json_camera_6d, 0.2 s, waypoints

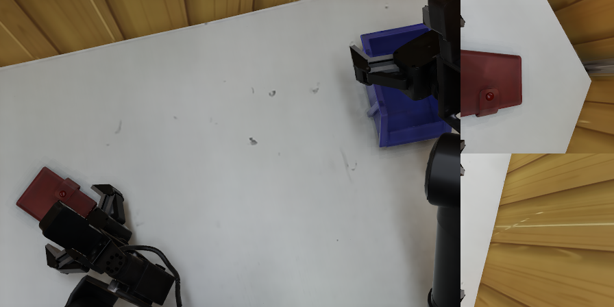R 207 -168 776, -40 -58 71, 87 -48 10, 107. L -256 99 922, -62 -32 71, 58 -80 16, 107. Camera 954, 0 -19 -98
{"right": {"position": [0.207, -0.168, 0.776], "rotation": [-0.279, -0.658, -0.699, 0.872, -0.479, 0.103], "gripper": 0.107}, "left": {"position": [-0.256, 0.099, 0.922], "rotation": [-0.519, -0.513, -0.684, 0.583, -0.797, 0.156], "gripper": 0.107}}

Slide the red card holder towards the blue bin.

{"right": {"position": [0.207, -0.168, 0.776], "rotation": [-0.279, -0.658, -0.699, 0.872, -0.479, 0.103], "gripper": 0.107}, "left": {"position": [-0.254, 0.101, 0.927], "rotation": [-0.523, -0.508, -0.684, 0.575, -0.803, 0.156], "gripper": 0.100}}
